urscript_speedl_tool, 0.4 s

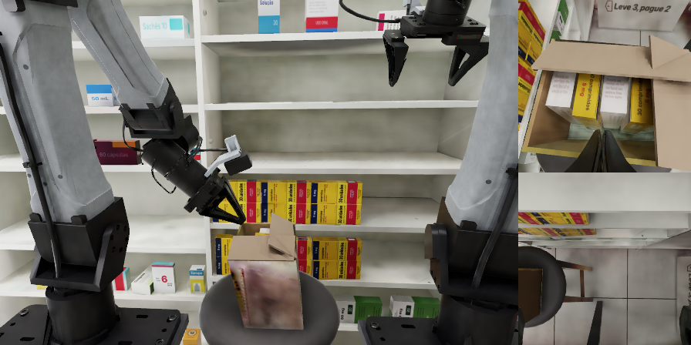R 279 -33 535, 1 90 44, 100 1 -4, 98. L -40 206 507, 73 68 4, 3 2 -100, 3. Camera 368, 0 24 97, 100 1 0

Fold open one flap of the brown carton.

speedl(in_tool([0.000, 0.000, 0.000, 0.00, 0.00, 0.00]), a=5) # right
rq_move(0) # right
speedl(in_tool([0.001, -0.002, 0.001, 0.00, 0.00, 0.01]), a=5) # left
rq_move(248) # left
